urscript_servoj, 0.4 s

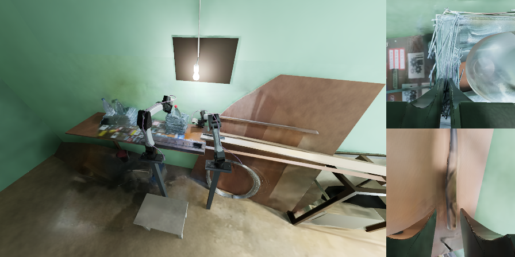R joints 21 134 103 -29 -17 -74, 515 -93 25, 33 45 -83, 91 6 40, 31. L joints -12 93 86 -32 -11 5, 447 251 245, 79 3 -61, -11 -97 -20, 8. Camera -632 -168 934, 77 11 -63, 14 -99 0
servoj([0.3693, 2.3356, 1.7999, -0.5147, -0.3033, -1.2861]) # right
rq_move(164) # right
servoj([-0.2137, 1.6168, 1.4997, -0.5535, -0.1958, 0.0938]) # left
rq_move(233) # left

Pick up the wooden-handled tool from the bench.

servoj([0.3539, 2.3537, 1.8049, -0.5018, -0.3294, -1.3071]) # right
rq_move(167) # right
servoj([-0.2363, 1.6199, 1.4869, -0.5406, -0.2133, 0.0793]) # left
